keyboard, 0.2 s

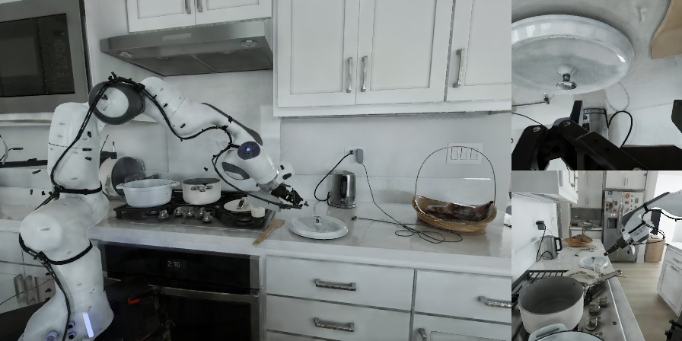R 121 272 959, 42 67 62, -79 -6 61, 82. Camera 398, 0 14 99, 100 1 0

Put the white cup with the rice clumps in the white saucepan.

> a55 r6 w6 i4 q4 l3 z3
